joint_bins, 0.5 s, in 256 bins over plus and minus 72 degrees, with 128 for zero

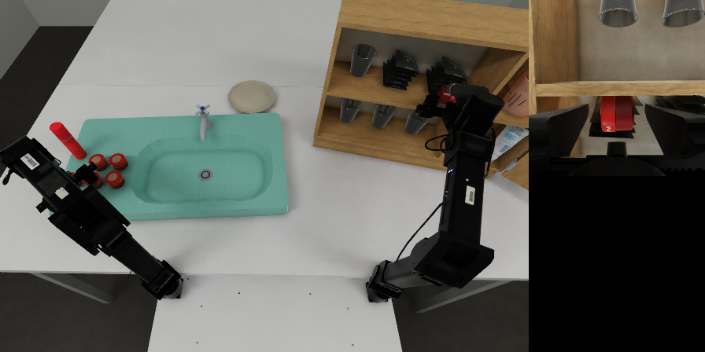R joints -24 80 82 -19 -10 -4, 418 -450 281, 94 -20 -28, 21 98 1, 69. L joints 54 98 93 -79 6 4, 212 549 93, 15 0 -99, -74 66 -11, 61. Camera -193 29 837, 54 1 -84, 1 -100 0

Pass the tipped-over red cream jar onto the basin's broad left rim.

128 130 130 128 128 128 69 121 104 122 126 139 152 197
